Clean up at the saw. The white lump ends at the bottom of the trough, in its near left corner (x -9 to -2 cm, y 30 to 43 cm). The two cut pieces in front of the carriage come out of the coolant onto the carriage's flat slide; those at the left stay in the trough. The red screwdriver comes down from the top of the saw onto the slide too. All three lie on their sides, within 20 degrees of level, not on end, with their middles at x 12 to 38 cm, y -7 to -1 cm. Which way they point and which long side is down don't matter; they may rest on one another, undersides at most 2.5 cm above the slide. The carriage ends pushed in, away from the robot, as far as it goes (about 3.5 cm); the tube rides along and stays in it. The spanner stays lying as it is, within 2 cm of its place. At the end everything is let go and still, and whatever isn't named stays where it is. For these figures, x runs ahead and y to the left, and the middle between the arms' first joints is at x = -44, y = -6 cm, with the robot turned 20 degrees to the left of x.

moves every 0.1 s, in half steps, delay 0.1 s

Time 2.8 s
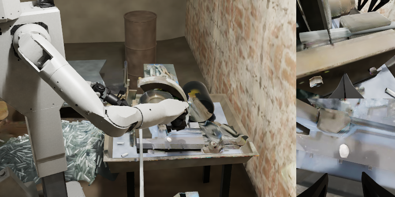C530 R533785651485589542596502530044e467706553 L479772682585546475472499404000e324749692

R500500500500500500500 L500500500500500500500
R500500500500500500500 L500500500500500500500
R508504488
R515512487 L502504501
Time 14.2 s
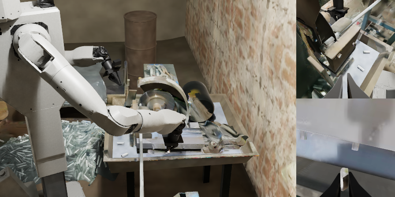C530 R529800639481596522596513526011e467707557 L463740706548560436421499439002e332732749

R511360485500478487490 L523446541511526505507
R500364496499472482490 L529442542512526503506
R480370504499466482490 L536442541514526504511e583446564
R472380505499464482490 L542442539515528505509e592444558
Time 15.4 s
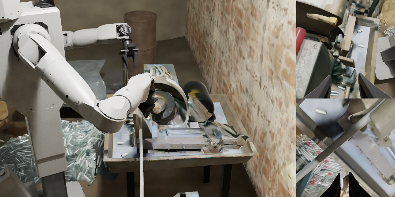C530 R492754640500599517558486581011e463686528 L480722718514578440403499475040e371708771

R391478527502472492490 L605460491525524503500e641416501
R397480538502472490490 L608466486525522503500e639416493
R404490560501472489490 L607472477523520502500e635418485
R408498581502472490490 L607476472524520500500e631422479
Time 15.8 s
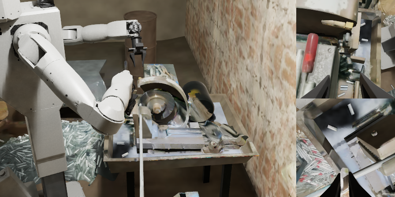C530 R472753646504598517540483590011e463689530 L492720716507584446401499485043e386699771

R429502597503478493490 L601486467522518499500e619430471
R464496569502488495490 L574486472516512499500e586442480
R471496577501488494490 L563494472513510500500e572452478
R480506592497490492490e522552600 L547510473510506498500
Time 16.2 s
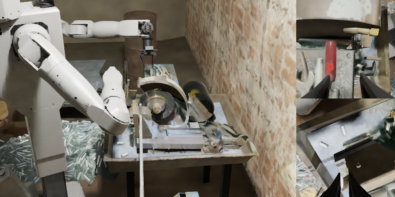C530 R460754661506598519527480594011e467699545 L504720712502590457400499493043e401691768

R475514618497488492490e525558628 L535528472508504497500
R468514642502486492490e526556646 L513546471506504501500
R468518646499484493490e526544655 L503554470505502502500e513498491
R480516654500486491490e523534662 L500540476e508492497
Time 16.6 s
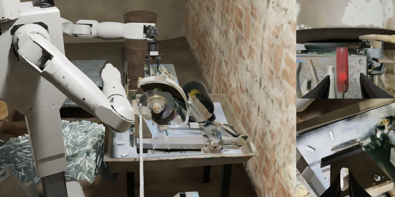C530 R456759679508598518520481596011e470706563 L509728707502592461400500495043e406689765

R481516661501486489490e520526668 L500524487504500502500
R480516664501484489490e514520671 L508498497
R476520667500482491490e506514674 L506494496
R478522668500482491490e496512672 L502498496
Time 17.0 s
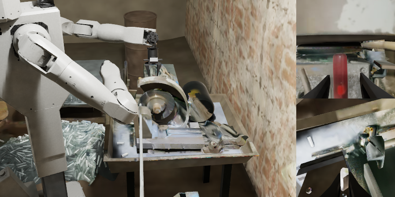C530 R454763700511598518513481597011e472710584 L509731706502593462400500495043e407688764

R480526669499482493490e488508670 L500498496
R482530665499482497490e478506664 Le504482506
R482536663498482499490e469506659 Le503480508
R485544654497484501490e460506649 L501494503
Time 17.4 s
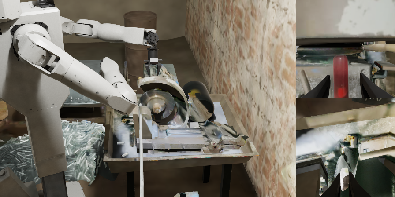C530 R452769722512598518504481598011e469713606 L509732704501593463400499495043e407687765

R484552645496486505490e453506641 L505494504
R487568628498486505490e446508627 L499504502
R492580613498488505490e442508612 L497506501
R497590584497492503490e443512591 L497504501
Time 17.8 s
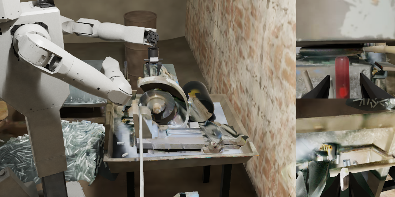C530 R451780744508598519496482598011e461714626 L509731705502593463400500495043e408686765

R497594556497494503490e443516571 Le500484509
R499592530 Le503482508
R509590515 L501496503
R515584507 L502496501
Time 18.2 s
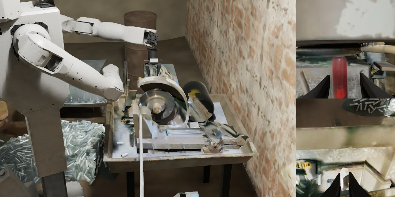C530 R450800753506598518493482598011e451718638 L509731705501593462400500495043e408685766

R513578501
R506558501 L498504499
R503542503
R505524504
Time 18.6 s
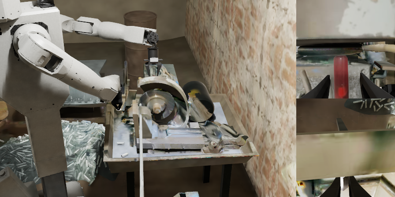C530 R453814752506598517494483598011e445720642 L509731705501593463400500495043e408684766

R507514503
R508502502498500499518e489506504 Le502488505
R509496500498500499518e493504501 Le502486505
R503494499499500502515
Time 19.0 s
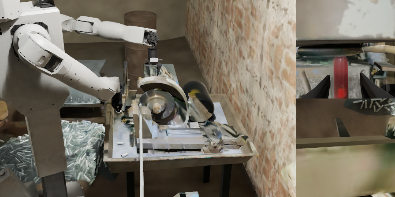C530 R454816753507598518494483598026e442721644 L509732705501593463400499495043e408683766

R501496498 L502496501
R505496498
R504494500
R504494500
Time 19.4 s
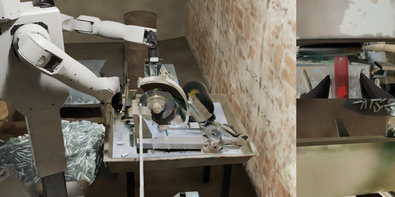C530 R453816753506598517493483598027e442721644 L509731705502593463400500495043e408683767

R504496500
R504498500
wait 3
R501484498
R501468494
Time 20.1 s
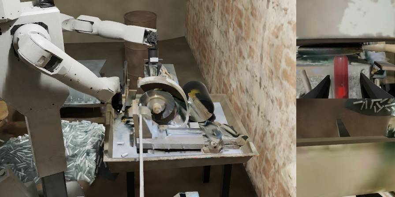C530 R453815753505599516493484598027e443721643 L509731705501593463400500495043e408682767

R499448493
R505436489
R507430481
R505428474
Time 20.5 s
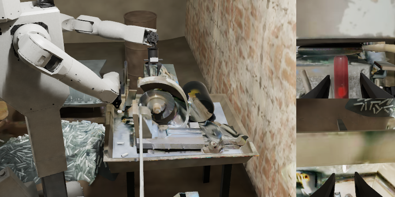C530 R451803751505599516493484598027e449720637 L509731705501593463400500495043e408682767

R491432452500500500500
R478436433500498500500
R472454408497496501500
R471470390497496503500
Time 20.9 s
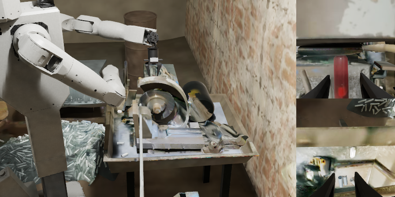C530 R447789740505599517490484598027e457719624 L509731705501593463400500495043e408682767

R488488378495500502500
R506500371492502503500
R525508373492506503500
R540510375493508501500
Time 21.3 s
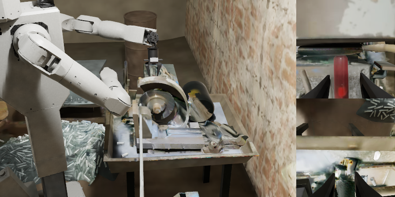C530 R446787716502599513490488599027e464719604 L509731705501593463400500495043e408682767

R544514375490510502500
R541514376490510502500
R540512380490510502500
R535510380492510503500
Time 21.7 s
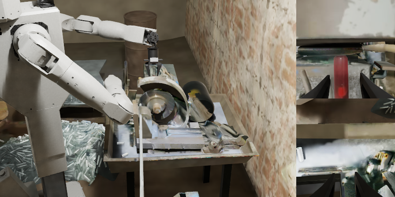C530 R454790693502600506496494600027e467716584 L509731705501593463400500495043e408682767

R536518382492510503500
R535524384492508503500
R525554417495506502505
R514580451497504501505
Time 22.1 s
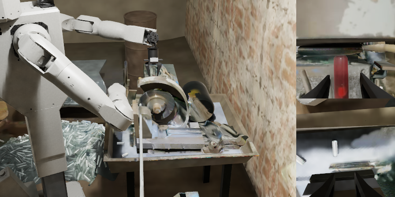C530 R462794672500600502502498600029e467713569 L509731705501593463400500495043e408682767

R499586482
R490576498
R497550503
R499532502
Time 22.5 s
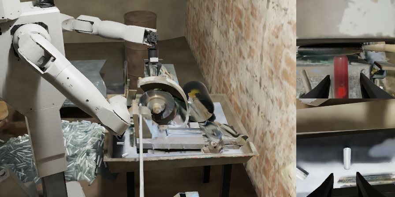C530 R461809670499600500503500600032e464716567 L509731705501593463400500495043e408682767

R504514502
R500506500e491510500
Re492508498
R496504498
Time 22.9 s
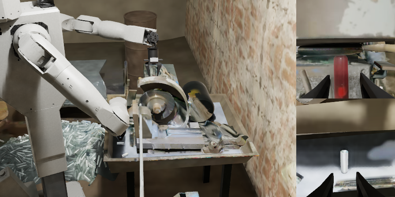C530 R463810671500600502503498600032e463717568 L509731705501593463400500495043e408682767

R495504498
R497504497
hold
hold
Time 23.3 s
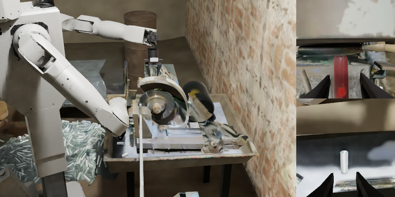C530 R462810670500600501502499600032e462718568 L509731705501593463400500495043e408682767

hold
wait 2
R497518501500502500500
R492536503498506499500
R493540501
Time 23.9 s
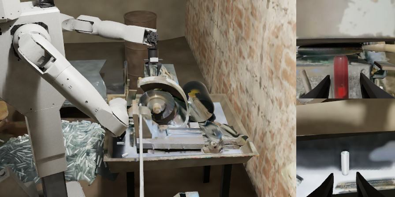C530 R463814670500600500504500600032e462719569 L509731705501593463400500495043e408682767

R489534504
R499524502
R504520500
R504512500500500500474
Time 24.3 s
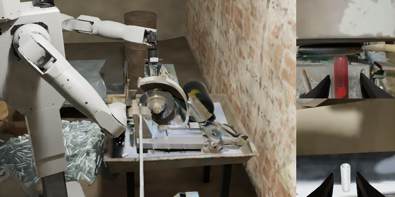C530 R462819670500600500505500600032e460721570 L509731705501593463400500495043e408682767

R502508501502500501474
R498504504502500501487
R498502505503500499495
R498502504503500499495
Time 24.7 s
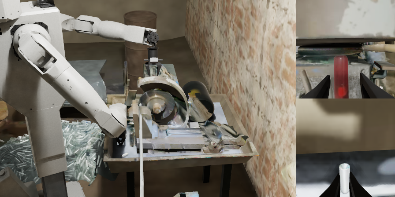C530 R462820669500600500505500600012e460721570 L509731705501593463400500495043e408682767

R498502505502500501495
R498502505
R498502504
R500502504
R500502504
R500502504
R500502504
R498502504
R500502504
R500502504
R502480501
R504456500
R508420493
R514392489501500498490
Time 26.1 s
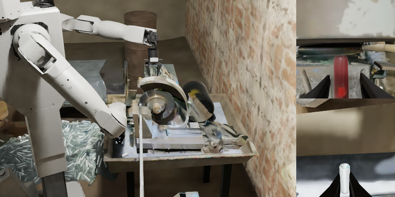C530 R460814669498600500504500600012e461718567 L509731705501593463400500495043e408682767

R522380477504500495490
R522382462507500494490
R516390441507500494490
R516394432506500496490
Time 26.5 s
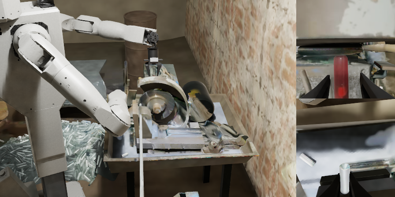C530 R463791665502600507503493600012e465709556 L509731705501593463400500495043e408682767

R511394432506498496490
R510392434507498494490
R517388439509498495490
R520390437508498497490e484434416
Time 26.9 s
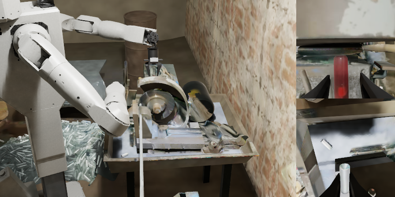C530 R464771653503599513501487599012e465697540 L509731705501593463400500495043e408682767

R552400445507498494490e485436427
R574410455505498494490
R596444469502500495490
R620460489503500493490
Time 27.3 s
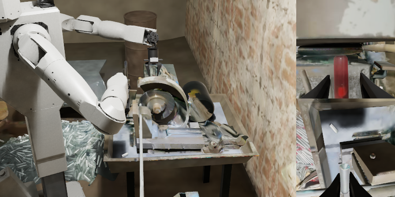C530 R473755645504598518499482598012e463687529 L509731705501593463400500495043e408682767

R632482499502500495490
R626498503502500496490
R624506508
R618508512500500496490
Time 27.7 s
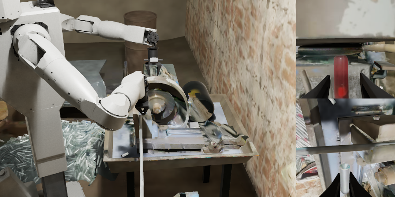C530 R501753645507598520498480598012e467684531 L509731705501593463400500495043e408682767

R616512516
R613516519e522526552
R609528521e523534561
R600540526496500498490
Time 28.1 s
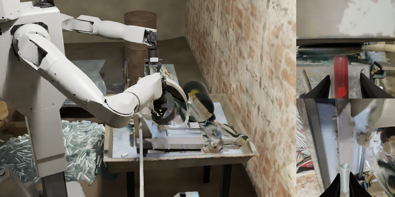C530 R525756648510597521498479598012e471688541 L509731705501593463400500495043e408682767

R582558527493500501490
R582556533
R581554539496498500490
R581556539
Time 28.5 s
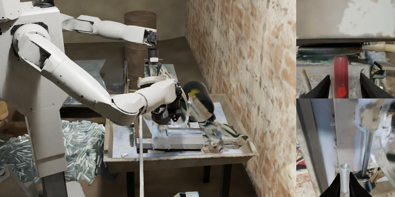C530 R541770653509598518497483598012e476694556 L509731705501593463400500495043e408682767

R578558542495500502490
R572562540494500504490
R565570541493500501490
R556574541
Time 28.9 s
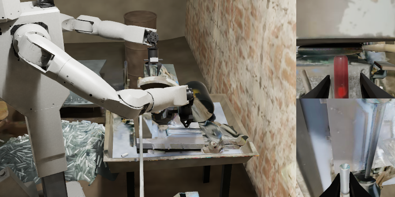C530 R556783659508599514498486599012e479699576 L509731705501593463400500495043e408682767

R537580535
R523582531497498503490
R512564523
R508548517
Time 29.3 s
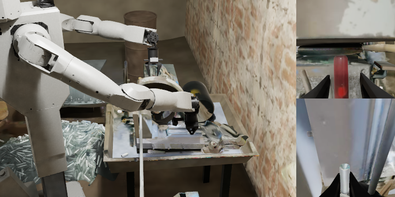C530 R561800663507599513497487599012e478703595 L509731705501593463400500495043e408682767

R507526514
R511514505
R511500494499502497517
R510494493497502497517e509486495
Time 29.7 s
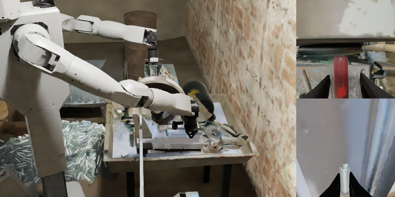C530 R562804666506599514497486599013e477704604 L509731705501593463400500495043e408682767

R506494492496502498514e510486493
R507492494
R506494496
R505496498
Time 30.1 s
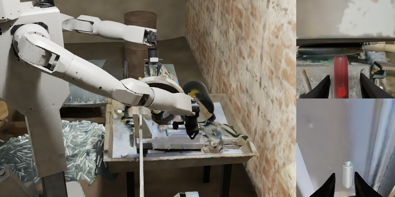C530 R562804665507599513497487599027e478702603 L509731705501593463400500495043e408682767

R503496497
R503496499
hold
hold
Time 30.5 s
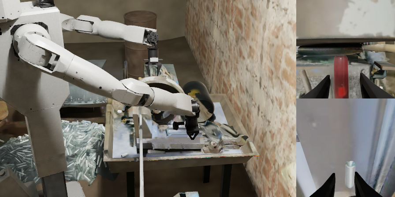C530 R562804665507599512497488599027e478702602 L509731705501593463400500495043e408682767

R500484496
R499468493
R494434484503498499500
R493408466
R476392452504496500500e520452360
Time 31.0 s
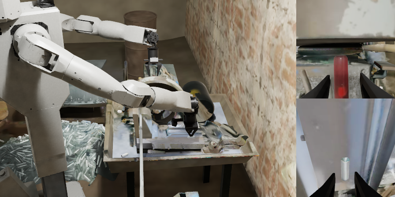C530 R559795664506599512496488599027e480699591 L509731705501593463400500495043e408682767

R461386445504492500500e515444351
R435388444506488501500e504442348
R415390446506486501500e493444347
R400390445507484503500e483442349
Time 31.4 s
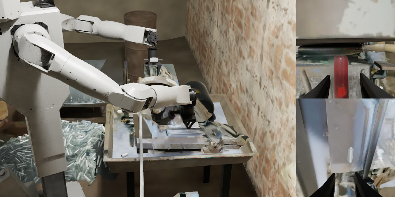C530 R554780658506599515492485599027e482693573 L509731705501593463400500495043e408682767

R392388442507482503500e477440353
R383394442505482502500e471442361
R377398446506482501500e465444370
R365418454505482502500e460452385
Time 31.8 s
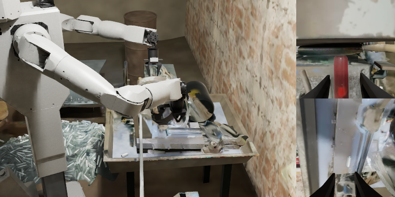C530 R534762650502598520481481596027e478684550 L509731705501593463400500495043e408682767

R360436460504482502500e460462400
R360460469501482503500e461474421
R368482477499484502500
R375498485499486502500
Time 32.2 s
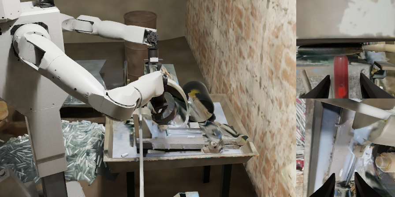C530 R512752645499598522471479593027e472678535 L509731705501593463400500495043e408682767

R373500488498486504500
R374498493497486503500
R377500494497486501500
R379522500496482500500
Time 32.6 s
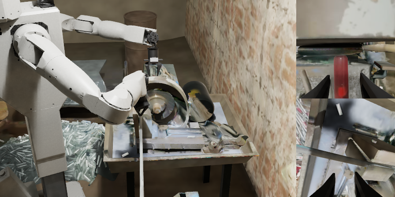C530 R484752644496598520461480590027e468679529 L509731705501593463400500495043e408682767

R382546499493480501500
R412582499489478499500e490558522
R440604506487478499500e492570536
R473624505485478495500
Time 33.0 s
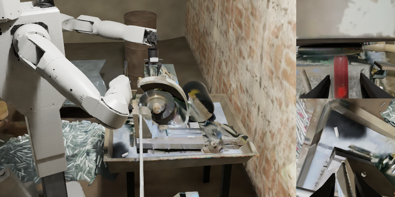C530 R468764644497599513448487585027e466685531 L509731705501593463400500495043e408682767

R491630505484480497500
R505622509486484496505
R514616508489488495505
R507610508495492498500
